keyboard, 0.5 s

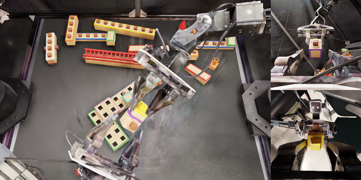R 9 433 147, -61 42 -67, 75 59 -30, 30. L -16 453 120, 52 -26 82, 75 60 -29, 63. Camera 729, 0 91 41, 100 0 0

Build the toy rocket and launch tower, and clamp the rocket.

R> x30
